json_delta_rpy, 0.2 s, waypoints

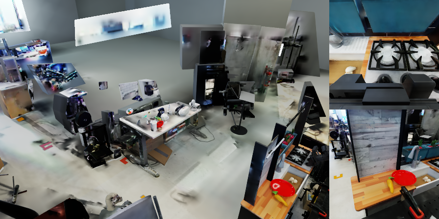R 427 -441 132, 76 4 -65, 2 -100 -3, 40. Camera 295 1574 1551, 62 -62 -49, -71 -71 0

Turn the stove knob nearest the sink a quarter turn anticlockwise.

{"arm": {"position": {"x": 0.5, "y": -1.4, "z": 1.7}, "rotation": {"roll": -0.6, "pitch": 0.0, "yaw": 1.0}, "grip": 0.88}}
